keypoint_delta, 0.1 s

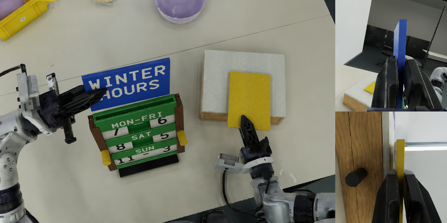R 170 862 262, -25 6 97, 1 -100 6, 6. L -110 603 235, 90 -28 32, 27 -23 -94, 6. Camera 939, 0 95 31, 100 0 0

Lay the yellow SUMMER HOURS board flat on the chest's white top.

R500507497498494500497506500 L500500500498501506502499494
